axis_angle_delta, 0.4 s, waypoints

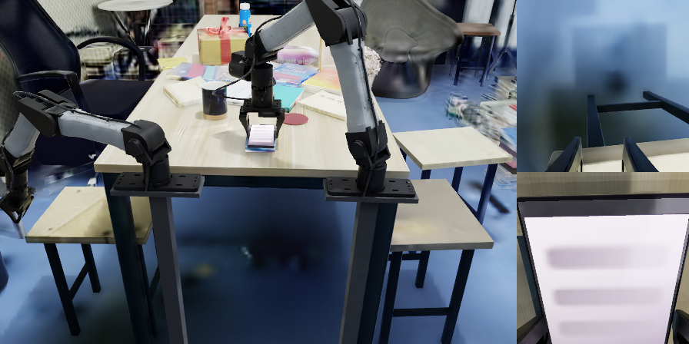R 236 10 34, 1 -1 -100, -1 -100 1, 76. L 207 769 -256, 8 27 -96, 100 -5 7, 26. Camera -930 -32 580, 87 4 -50, 5 -100 0

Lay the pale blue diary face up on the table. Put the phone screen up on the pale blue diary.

right position: 0.0 -0.1 0.9; rotation: 0.49 -0.10 0.86 0.1; gripper: 9.0
left position: 0.5 -0.8 -5.0; rotation: -0.36 -0.69 -0.62 8.1; gripper: 2.6
